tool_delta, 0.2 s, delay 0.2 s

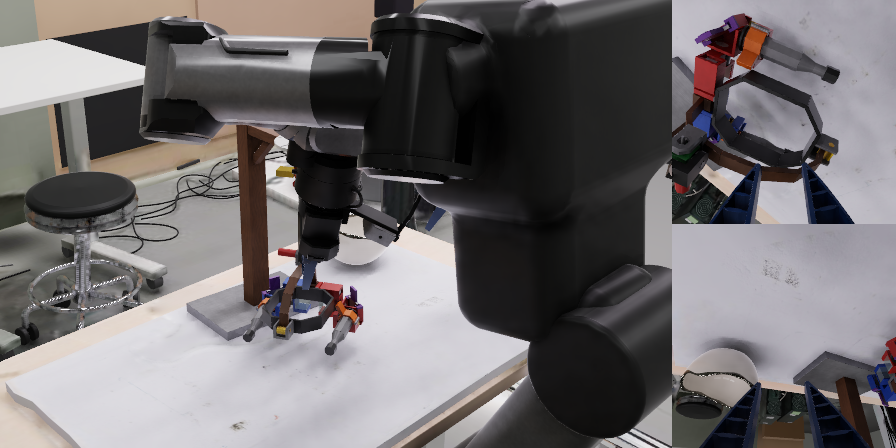R 167 609 1432, -48 85 21, -39 1 -92, 33. L -45 606 1216, -15 96 24, 5 25 -97, 29. Camera 768, 0 40 92, 100 0 0

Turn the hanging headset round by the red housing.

R500500500500500500500 L518485508497495513499
